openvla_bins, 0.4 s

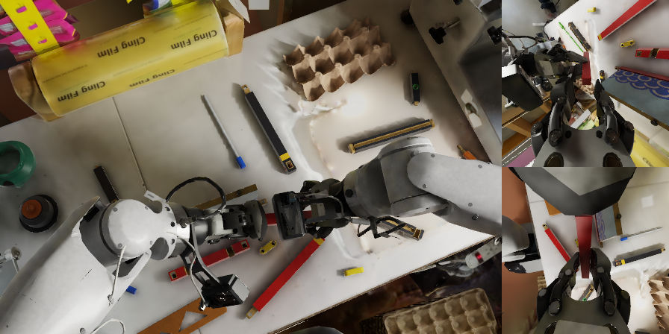R 65 86 932, -66 30 69, -20 -95 22, 19. L 1 89 874, 73 1 69, -66 29 69, 31. Camera 1063, 0 -30 -95

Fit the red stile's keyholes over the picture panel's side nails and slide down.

128 128 128 128 128 128 9 119 128 120 128 128 128 67
